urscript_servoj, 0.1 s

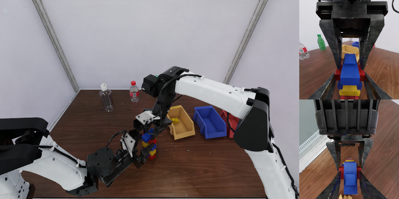R joints 51 130 130 -85 -32 -81, 213 7 158, -37 38 -85, 72 69 -1, 41. L joints -72 107 28 77 -27 -2, 203 18 130, 70 -71 -4, -71 -70 1, 57. Camera -80 6 575, 77 0 -63, 0 -100 0
servoj([0.8963, 2.2715, 2.2608, -1.4858, -0.5622, -1.4206]) # right
rq_move(144) # right
servoj([-1.2630, 1.8739, 0.4935, 1.3388, -0.4657, -0.0263]) # left
rq_move(98) # left

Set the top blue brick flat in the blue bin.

servoj([0.8970, 2.2644, 2.2553, -1.4830, -0.5609, -1.4201]) # right
rq_move(145) # right
rq_move(208) # left
